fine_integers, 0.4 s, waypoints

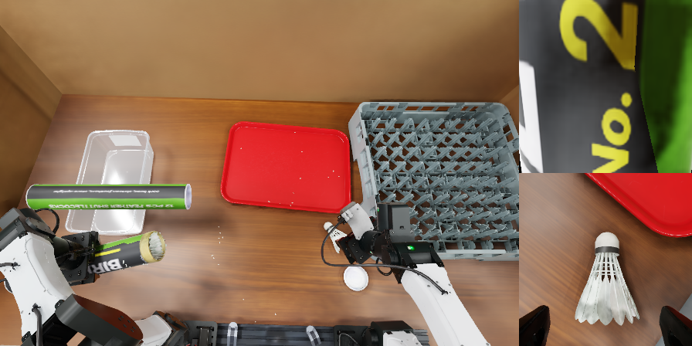R 253 -192 97, 35 26 -90, 60 -80 0, 69. L 162 449 134, 0 -7 -100, 98 19 -2, 68. Camera 75 54 891, 41 0 -91, 3 -100 1
25345,-19200,9657,-27866,-9198,-6338,6928,16166,44883,13443,19731,23909,-825,6827

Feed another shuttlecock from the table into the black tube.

25207,-19581,5237,-28690,-9174,-4444,7316,16098,44937,13440,19739,23918,-879,2747
